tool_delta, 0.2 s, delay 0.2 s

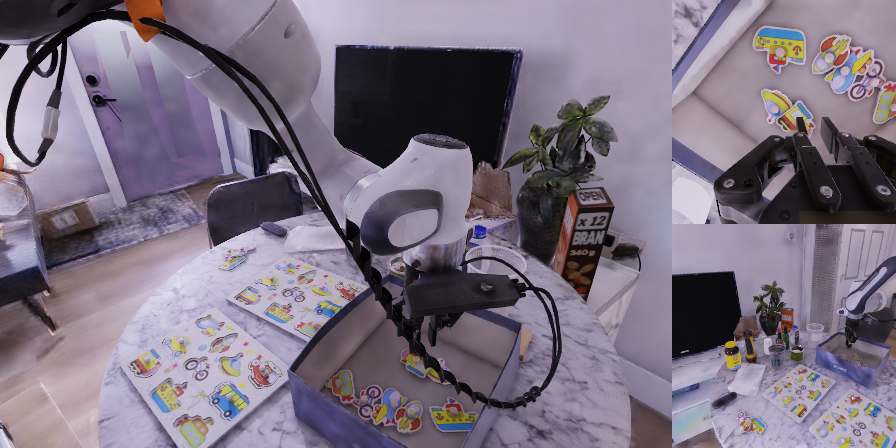R 119 487 470, 0 100 1, -100 0 -10, 23. Camera 599, -3 48 88, 100 6 0

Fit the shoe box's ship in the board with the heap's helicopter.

R565468545501502451501
